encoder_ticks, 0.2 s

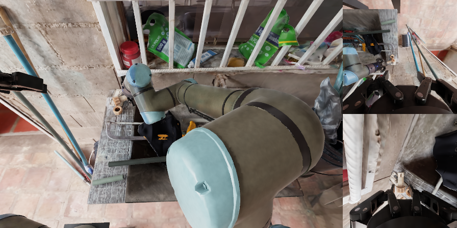R joints 117 -58 98 -163 -83 -88, 597 186 107, 42 34 -84, -77 -36 -53, 48. L joints 72 -126 113 -104 -83 -15, 376 352 414, 47 -1 -88, 1 100 -1, 88. Camera 80 -1 757, 53 -3 -85, -3 -100 1
3374,1390,3159,197,1104,1048,48,2863,612,3333,860,1106,1876,88

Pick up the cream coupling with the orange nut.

3376,1405,3151,187,1103,1050,48,2863,612,3333,860,1106,1876,88
